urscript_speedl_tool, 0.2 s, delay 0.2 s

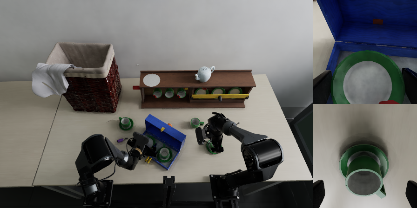R 274 920 373, 17 98 1, 1 -1 100, 97. L -73 955 387, 34 64 69, 90 0 -44, 83. Camera 998, -2 83 55, 100 3 0

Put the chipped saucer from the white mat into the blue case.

speedl(in_tool([0.000, 0.000, 0.000, 0.00, 0.00, 0.00]), a=5) # right
rq_move(5) # right
speedl(in_tool([-0.027, -0.001, 0.021, 0.00, 0.00, 0.00]), a=5) # left
rq_move(69) # left
